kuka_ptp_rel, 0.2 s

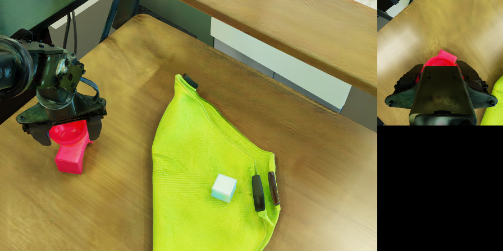R joints 28 19 23 11 35 -33, 300 176 56, 15 21 -97, 80 -60 -1, 45. Camera 99 -166 555, 47 37 -80, 61 -79 0

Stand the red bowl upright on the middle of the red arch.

PTP_REL {A1 -0.14, A2 -0.36, A3 0.80, A4 0.81, A5 -1.21, A6 -0.84}
GRIP(50.8)
